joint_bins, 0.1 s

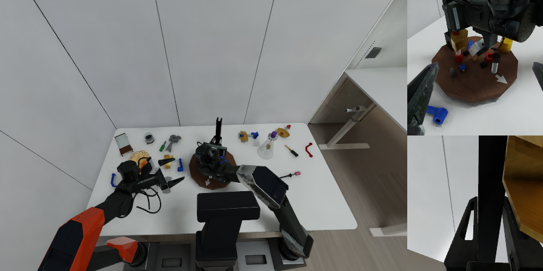R joints 52 126 -83 -26 -69 -163, 433 -47 156, 94 -31 -13, 31 95 0, 22. L joints -17 77 -30 -32 -45 13, 260 134 190, 44 -88 -19, -89 -45 0, 91. Camera -75 21 831, 62 0 -79, -3 -100 -2

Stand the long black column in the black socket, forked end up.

128 128 130 125 128 128 0 128 128 128 128 128 128 255
